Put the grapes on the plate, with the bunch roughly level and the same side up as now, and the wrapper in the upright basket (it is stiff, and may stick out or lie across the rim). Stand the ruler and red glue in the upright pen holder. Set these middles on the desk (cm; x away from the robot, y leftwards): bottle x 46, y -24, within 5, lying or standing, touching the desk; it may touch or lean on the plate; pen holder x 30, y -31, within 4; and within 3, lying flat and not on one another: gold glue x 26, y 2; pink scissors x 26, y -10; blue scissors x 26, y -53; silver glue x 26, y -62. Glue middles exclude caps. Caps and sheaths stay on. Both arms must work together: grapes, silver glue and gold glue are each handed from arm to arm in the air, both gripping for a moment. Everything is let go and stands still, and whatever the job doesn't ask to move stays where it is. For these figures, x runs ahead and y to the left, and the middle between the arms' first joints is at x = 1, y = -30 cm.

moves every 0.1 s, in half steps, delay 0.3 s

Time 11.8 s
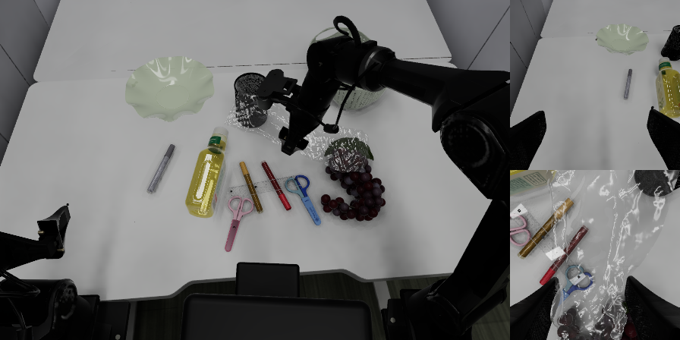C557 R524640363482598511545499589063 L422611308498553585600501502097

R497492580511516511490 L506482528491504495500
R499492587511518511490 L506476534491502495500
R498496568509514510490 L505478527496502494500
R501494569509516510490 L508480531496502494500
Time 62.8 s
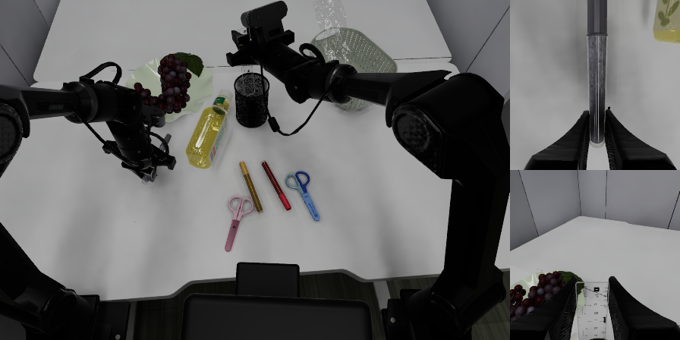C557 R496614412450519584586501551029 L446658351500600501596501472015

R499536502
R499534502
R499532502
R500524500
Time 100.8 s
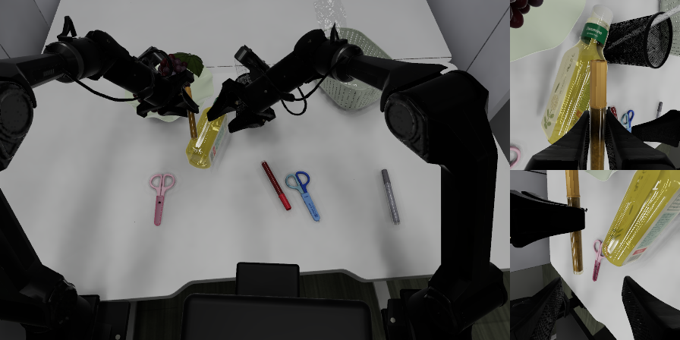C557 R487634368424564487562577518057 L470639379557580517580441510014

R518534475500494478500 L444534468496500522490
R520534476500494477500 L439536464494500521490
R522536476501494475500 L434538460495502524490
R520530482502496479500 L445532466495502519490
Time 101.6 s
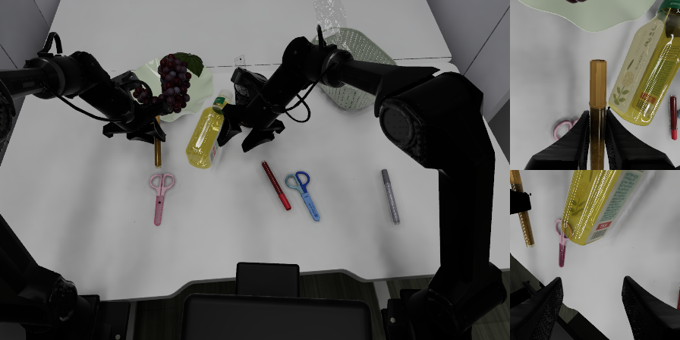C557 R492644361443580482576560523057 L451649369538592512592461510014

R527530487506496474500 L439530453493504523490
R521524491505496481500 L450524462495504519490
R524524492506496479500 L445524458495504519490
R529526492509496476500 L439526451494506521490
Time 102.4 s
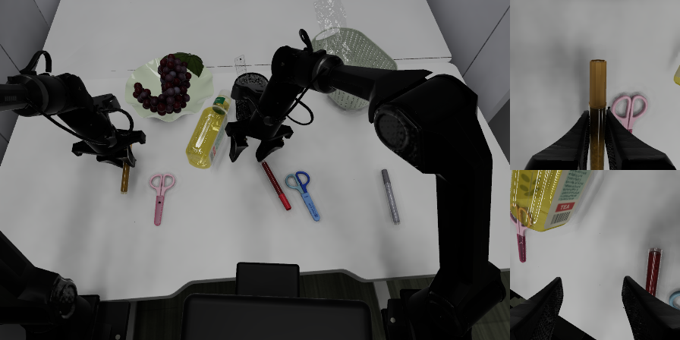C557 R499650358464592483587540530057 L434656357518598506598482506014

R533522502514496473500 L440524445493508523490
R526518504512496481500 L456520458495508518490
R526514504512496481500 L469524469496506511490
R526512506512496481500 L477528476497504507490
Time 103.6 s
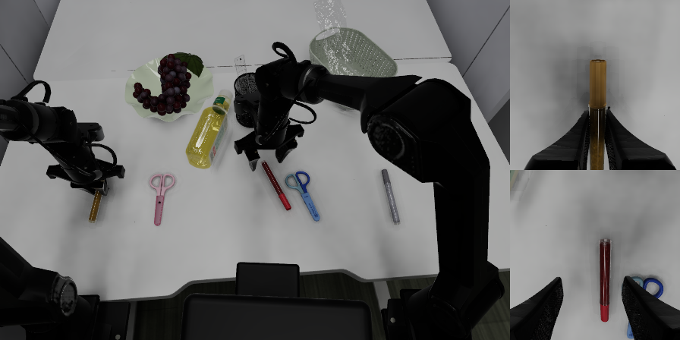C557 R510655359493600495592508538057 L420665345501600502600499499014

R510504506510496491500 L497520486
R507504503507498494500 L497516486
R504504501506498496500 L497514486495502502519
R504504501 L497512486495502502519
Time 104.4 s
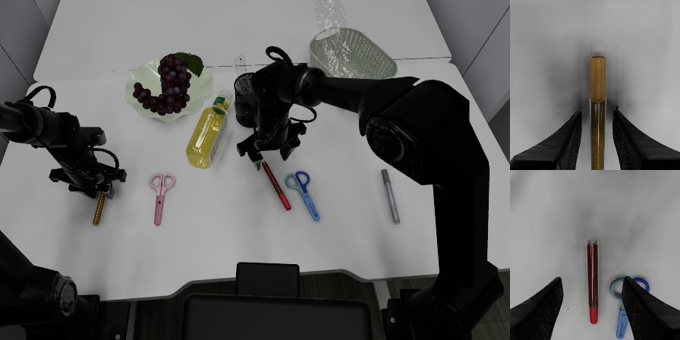C557 R512656360500600500592500540057 L420668345500600502600500499031

hold
hold
hold
hold
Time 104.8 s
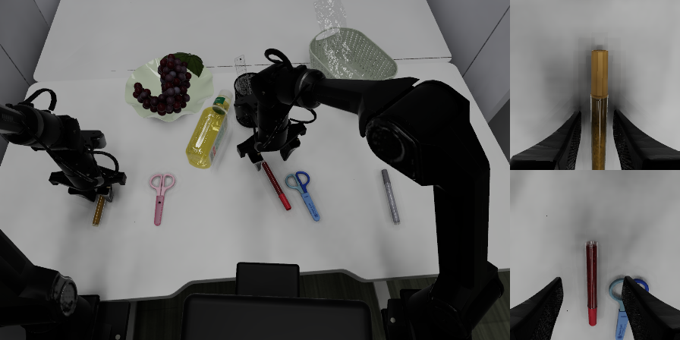C557 R512656360501600502591499540057 L420669344500600500600500499032

R498508506500500500478 L500492500
R495516509500500500478 L500486500
R492536516500500500488 L500468500
R487554523 L499450502
R488562521 L499440502
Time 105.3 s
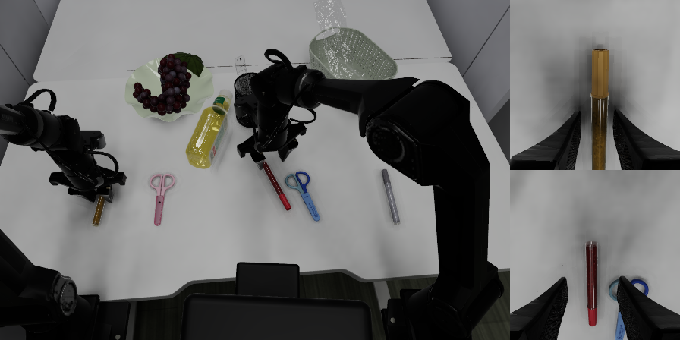C557 R512656360501600502591499540042 L420669344500600500600500499032

R489560517 L500440506
R493544512 L500454506
R496530509 L500466506
R497516507 L500476506
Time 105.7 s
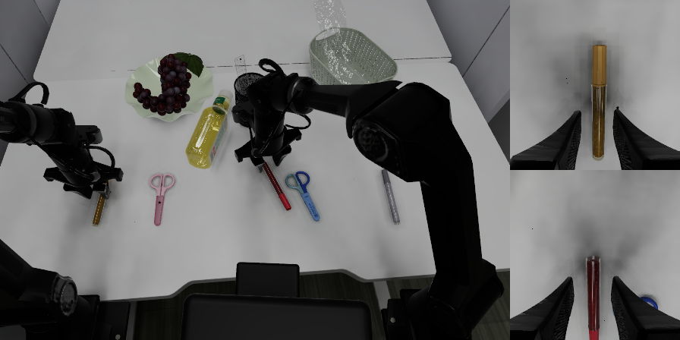C557 R511664362501600502591498540036 L420663343500600500600500499032

R498508506 L500482506
R500508504 L501486509
R500508504 L501486509
R500508504 L501486509
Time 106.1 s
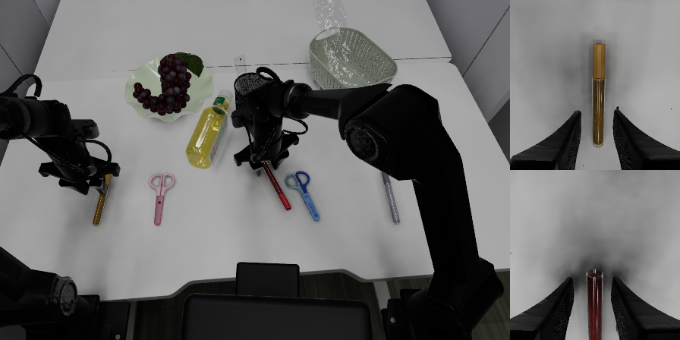C557 R510668363501600502591499540036 L420659343500600500600500499032

R499506502 L499488508
R499504502498500499464 L500490506
R499504502498500499464 L501494503
R502504501498500499478
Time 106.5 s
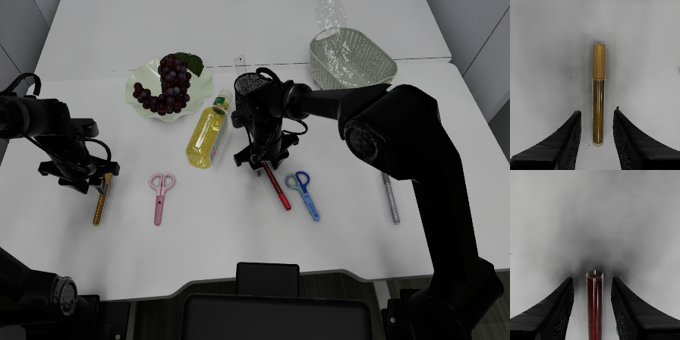C557 R510668363501600502591498540036 L420659343500600500600500499032

R503502497498500499486
R505490498498500499486
R505476498498500499486
R503466497
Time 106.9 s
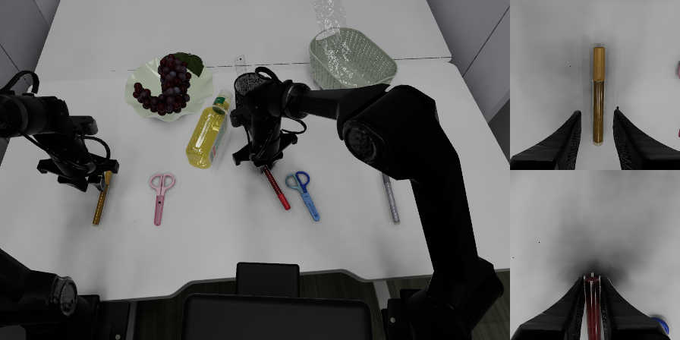C557 R509668364500600503591499540015 L420658344500600501600500499032

R503458499
R499454502
R499454504
R499458504
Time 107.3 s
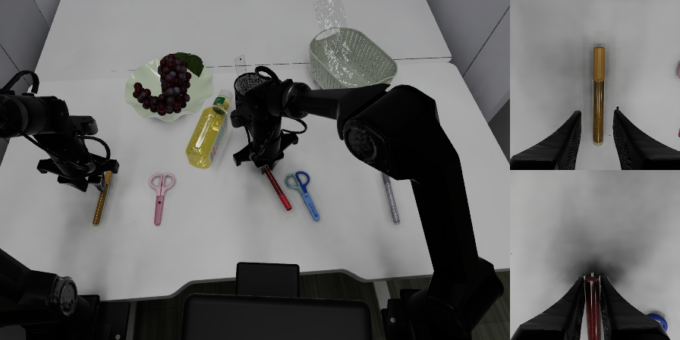C557 R510668363501600501591498541015 L420658344500600501600500499032

R499466504
R499468504
R499466504
R499464502
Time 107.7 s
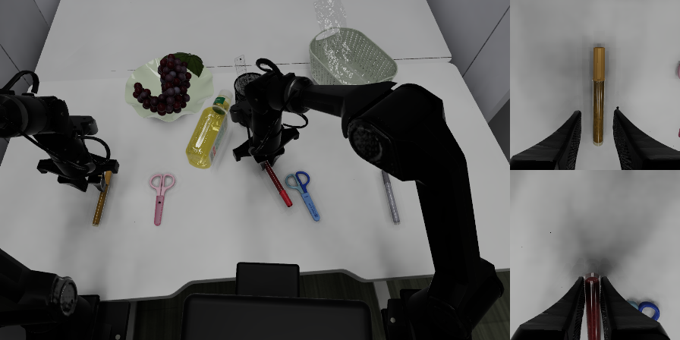C557 R510663363501600501591498541015 L420658344500600501600500499032

R499468504
R499474504
R499478504
R499480502
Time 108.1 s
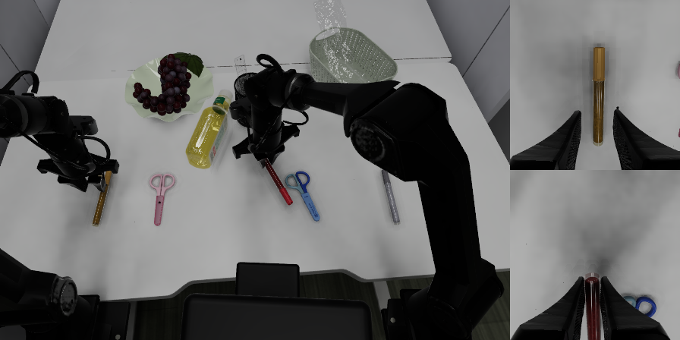C557 R510661363502600501591498541014 L420658344500600501600500499032

R499480502
R501484503
R501490503
R501496503
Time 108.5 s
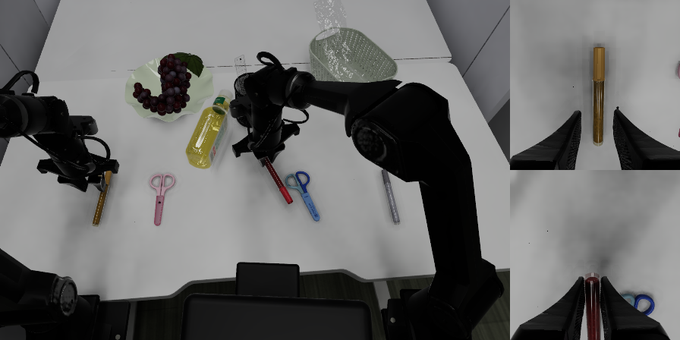C557 R510660363501600501591498541014 L420658344500600501600500499032

hold
hold
hold
R493496506503500503490
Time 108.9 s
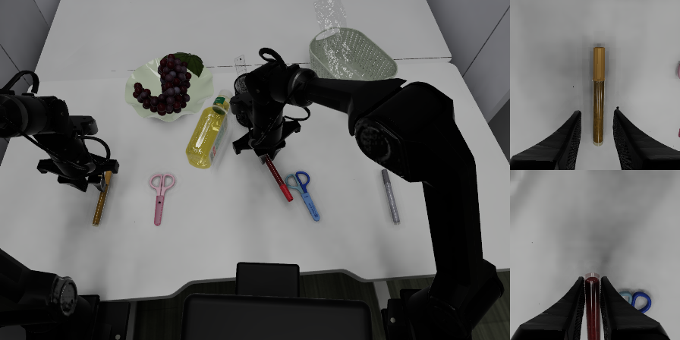C557 R510658363501600502591499541014 L420658344500600501600500499032

R491490514506500507490
R480476531517498513490
R471464547524498520490
R460450564535498526490
R457442573538498530490
R457436573540498530490
R459432574542498531490
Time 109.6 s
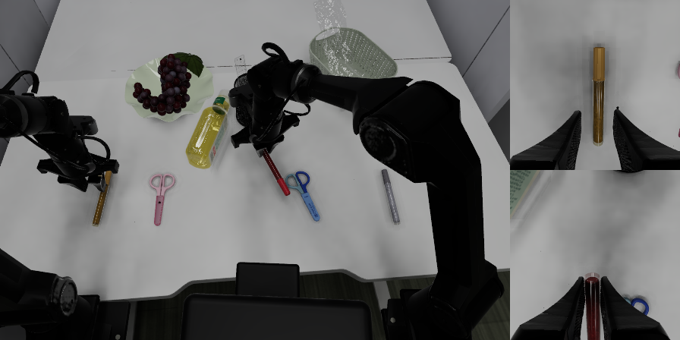C557 R508654368495599509591501541014 L420658344500600501600500499032

R461426573544498530490
R465424570544498530490
R469428563541498526490
R475430559540498524490
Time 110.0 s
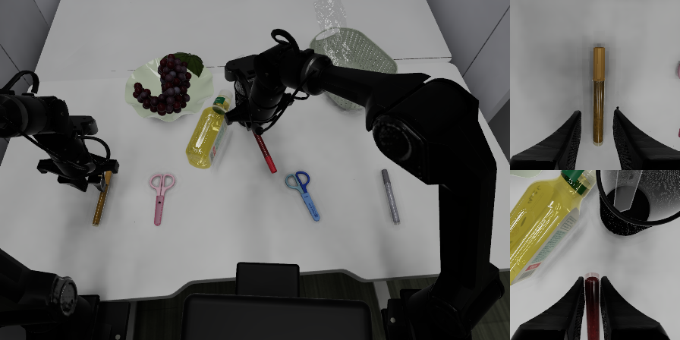C557 R501645379479593530590506543014 L420658344500600501600500499032

R481432555540498524490
R484430552541498522490
R488432549540498519490
R489432545538498519490
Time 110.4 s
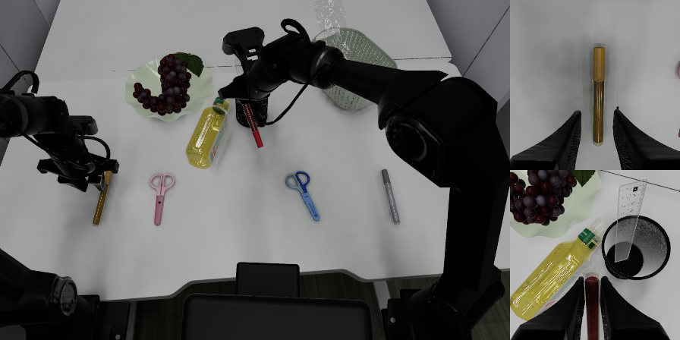C557 R496633389466580549588510545014 L420658344500600501600500499032

R491436540538498519490
R495438536538498519490
R499444532537498516490
R499446530537500516490
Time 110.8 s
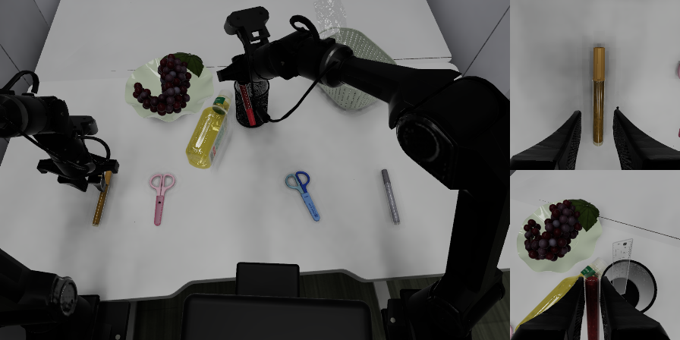C557 R494623397457565563587511548014 L420658344500600501600500499032

R503450525535500515490
R504452523533500515490
R506458517531500514490
R509462516531502514490
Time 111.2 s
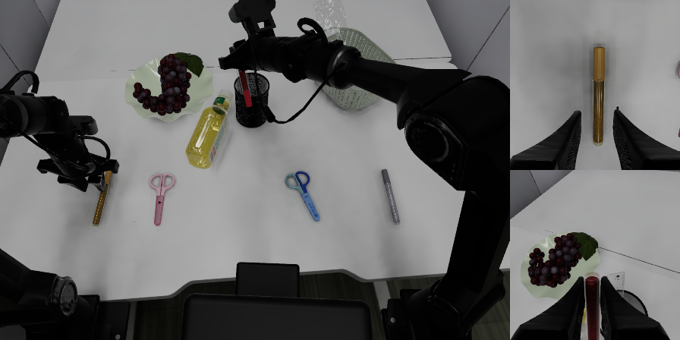C557 R494615402452549573586509551014 L420658344500600501600500499032

R510468512529502513490
R513472511530502511490
R515476506528502511490
R518480505529502509490
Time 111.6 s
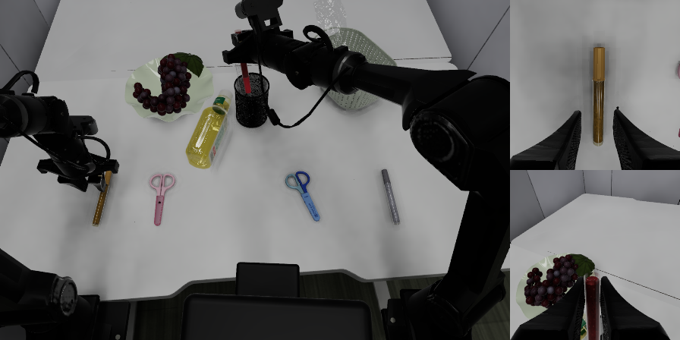C557 R495610405449534579585506552014 L420658344500600501600500499032

R517486500527502508490
R518490498525502507490
R514496497519500507490
R511500498515500506490
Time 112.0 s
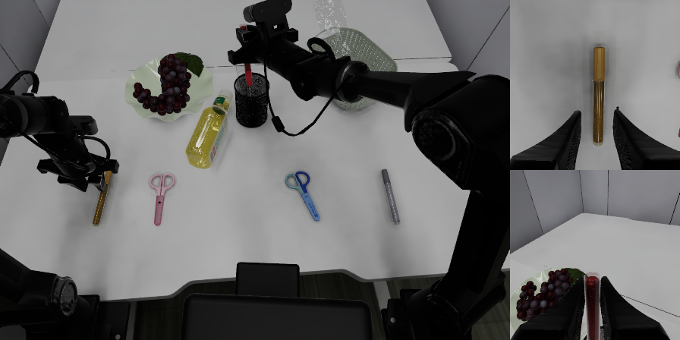C557 R498608406449521583586503552014 L420658344500600501600500499032

R507518498509500504490
R503534497506500502490
R500562496
R500582494
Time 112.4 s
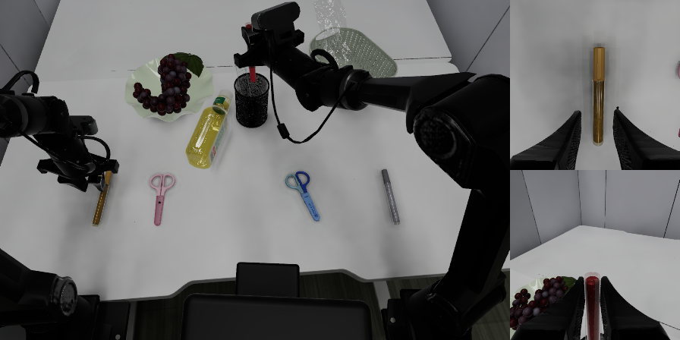C557 R500607406449512585586501551014 L419658344500600501600500499032

R500568496
R500568494
R500564494
R500560494
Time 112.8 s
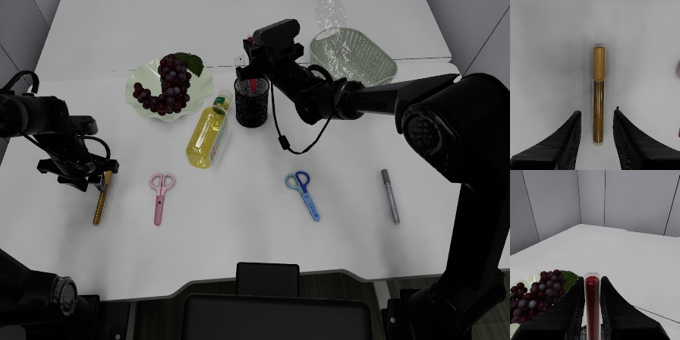C557 R501616406449511586586501551014 L419658344500600501600500499032

R500556494
R500546494
R500538494
R500532494
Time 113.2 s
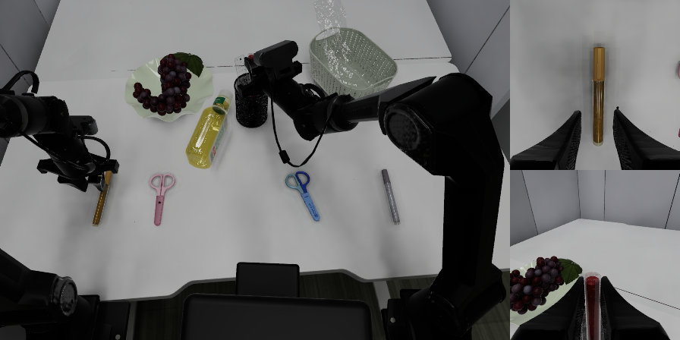C557 R501626405450512586586501551014 L419658344500600501600500499032

R500524494
R500522494
R500522494
R500522494
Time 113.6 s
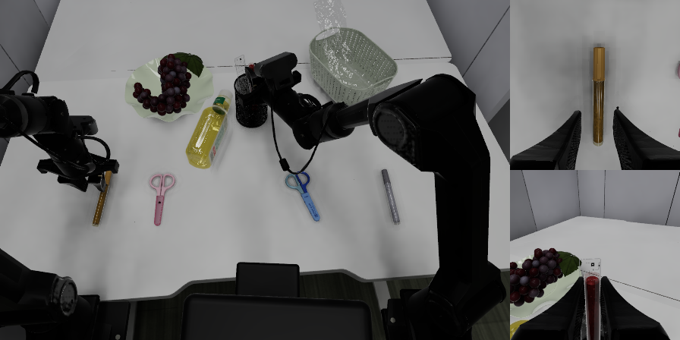C557 R502631405450511586586501551014 L419658344500600501600500499032

R500524494
R500520494
R500516494
R500510494
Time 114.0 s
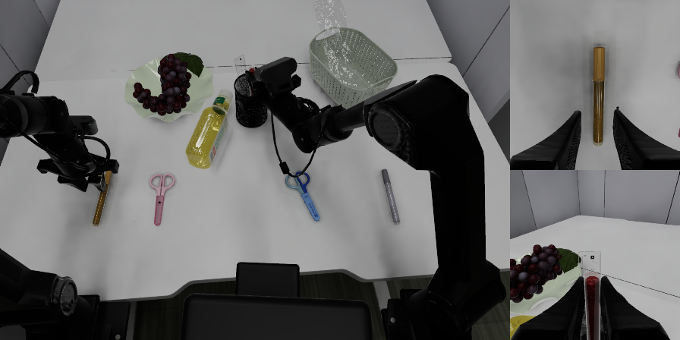C557 R502634405450511586586501551014 L419658344500600501600500499032

R500508494
R500508494502498501522
R500506494502498501522
R500506496502498501517
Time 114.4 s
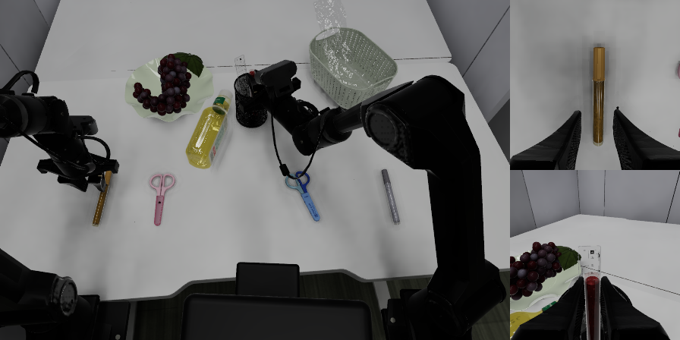C557 R502635405450511586586501551014 L419658344500600501600500499032

R499506497
R501504498
R500502500
hold
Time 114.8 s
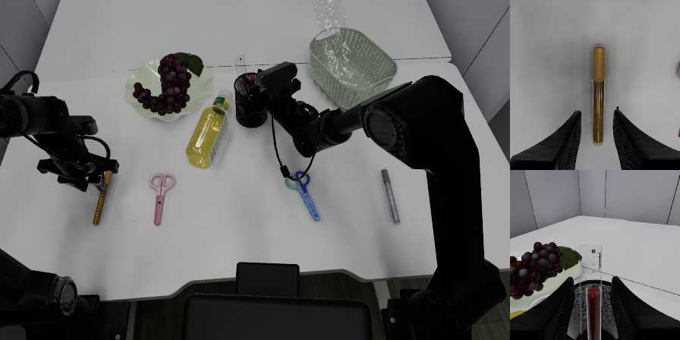C557 R502636404449510585586500551035 L419658344500600501600500499032

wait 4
R504498495
R506496490
R514492475
R522482465
R528472455
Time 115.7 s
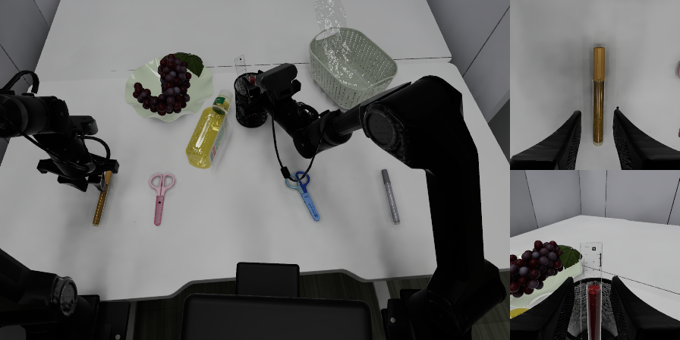C557 R502637404449510585586500552035 L419658344500600501600500499032

R533466446501500503500
R529476453497500501500
R521486463494500498500
R509506476485500494523
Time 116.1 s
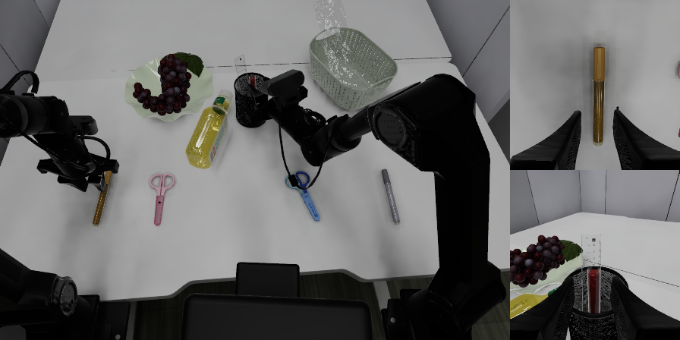C557 R506636397449512585586500552035 L419658344500600501600500499032

R504524484478500491523
R501538485472500489512
R499542485468502488500
R498540482468500488500
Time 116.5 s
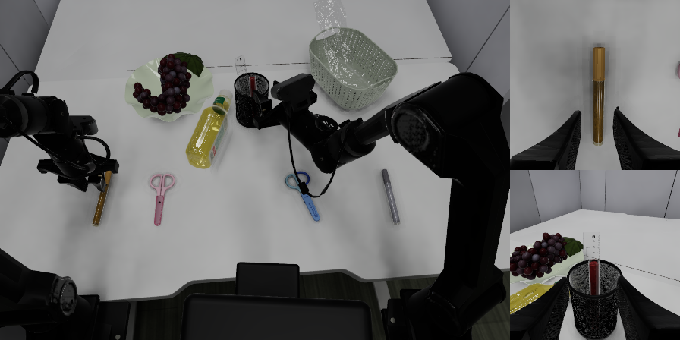C557 R509635392449516585586501551051 L419658344500600501600500499032

R500538483470500489500
R498530484472500489500 L501498509504502501500
R498524484476502491500 L504496517506504500500
R498520482478500491500 L516490542517508500540
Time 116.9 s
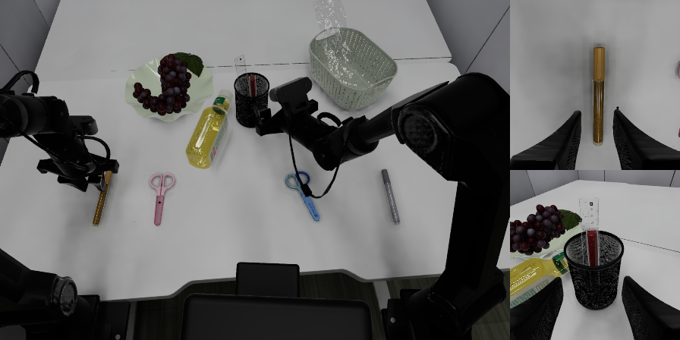C557 R511643389452534581586503550057 L419658344500600501600500499032

R497518480478500491500 L528484566525512501540
R498514482481500493500 L530482572530512501540
R498512482481500493500 L535480576530512499535
R498510482483500494500 L541480578530512499522
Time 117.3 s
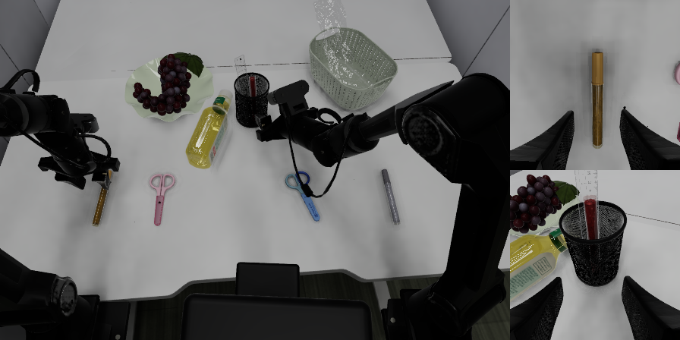C557 R512648386455548575587505549057 L420657347500600504600500498055

R496506483485500494500 L540480573530512499508
R496506481485500494500 L548480572531512497500
R497506480484500492500 L552480571529512496500
R499506480483500494500 L554478572529514496500
